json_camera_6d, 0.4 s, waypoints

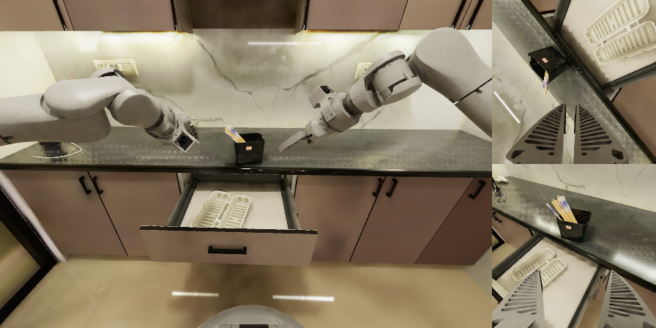R 173 -66 690, -34 31 89, 88 -24 42, 119. L -183 -82 683, 11 10 99, -65 76 -1, 17. Base. Camera 503, 0 -86 -50
{"right": {"position": [0.173, -0.066, 0.690], "rotation": [-0.343, -0.920, 0.192, 0.877, -0.241, 0.415], "gripper": 0.119}, "left": {"position": [-0.183, -0.082, 0.683], "rotation": [0.751, 0.643, -0.152, -0.651, 0.759, -0.005], "gripper": 0.017}, "base": [0.000, 0.000, 0.000]}

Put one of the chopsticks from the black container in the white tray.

{"right": {"position": [0.174, -0.067, 0.690], "rotation": [-0.343, -0.920, 0.191, 0.878, -0.241, 0.414], "gripper": 0.119}, "left": {"position": [-0.183, -0.081, 0.684], "rotation": [0.751, 0.644, -0.149, -0.652, 0.758, -0.008], "gripper": 0.017}, "base": [0.018, -0.005, -0.005]}
